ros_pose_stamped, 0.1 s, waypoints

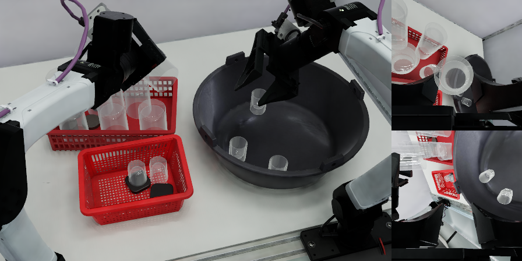R 247 -157 230, 41 55 -73, -17 -73 -66, 63. L 374 31 245, 84 -37 -40, -4 -78 63, 65. Camera -434 140 885, 67 -18 -72, -26 -97 0
right_pose: {position: {x: 0.2474, y: -0.1573, z: 0.2300}, orientation: {x: -0.916, y: 0.154, z: -0.166, w: 0.331}}
right_gripper: {position: 0.0635}
left_pose: {position: {x: 0.3744, y: 0.0307, z: 0.2446}, orientation: {x: 0.824, y: 0.140, z: 0.459, w: 0.301}}
left_gripper: {position: 0.0653}

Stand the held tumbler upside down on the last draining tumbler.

right_pose: {position: {x: 0.2065, y: -0.1926, z: 0.1779}, orientation: {x: -0.952, y: 0.168, z: -0.129, w: 0.219}}
right_gripper: {position: 0.0624}
left_pose: {position: {x: 0.3870, y: 0.0343, z: 0.2447}, orientation: {x: 0.833, y: 0.083, z: 0.512, w: 0.192}}
left_gripper: {position: 0.0238}
